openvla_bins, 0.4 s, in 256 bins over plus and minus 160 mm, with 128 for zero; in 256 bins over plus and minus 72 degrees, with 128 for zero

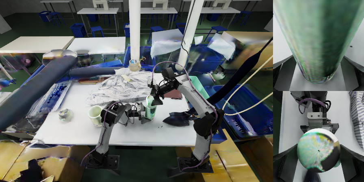R 104 58 750, -78 44 44, -3 -73 68, 78. L 105 198 907, 100 -4 4, 6 74 -67, 87. Camera 853, -1 -66 -75

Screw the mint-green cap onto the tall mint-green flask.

129 138 138 128 129 127 110 128 128 128 128 128 128 255
